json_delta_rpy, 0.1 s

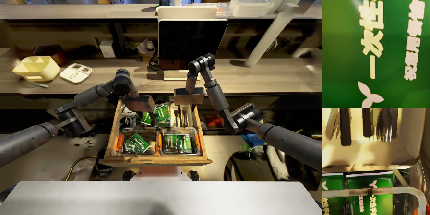R 527 -151 24, 1 -9 -100, 0 -100 9, 72. L 484 83 10, -8 -22 -97, -21 -95 23, 62. Base. Head 0 57. Camera 174 -1 585, 54 0 -84, 0 -100 0

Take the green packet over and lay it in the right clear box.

{"left": {"position": {"x": -13.2, "y": -21.5, "z": 8.0}, "rotation": {"roll": -7.5, "pitch": 2.7, "yaw": 0.9}, "grip": 0.80}}
